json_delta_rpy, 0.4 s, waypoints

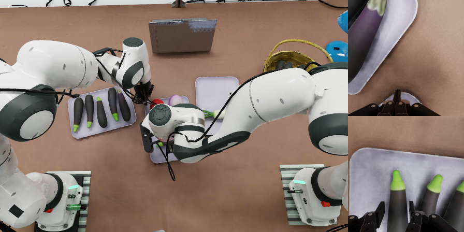R 195 68 36, 0 -4 -100, 97 23 -1, 43. L 383 176 28, -24 2 -97, 78 -60 -20, 0. Camera -28 45 1025, 32 0 -95, -2 -100 0

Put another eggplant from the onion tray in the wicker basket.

{"right": {"position": {"x": -0.6, "y": 2.6, "z": -14.5}, "rotation": {"roll": 1.0, "pitch": 0.1, "yaw": -0.4}, "grip": 0.05}, "left": {"position": {"x": -0.3, "y": 0.0, "z": -6.0}, "rotation": {"roll": 0.2, "pitch": 0.0, "yaw": -0.1}}}
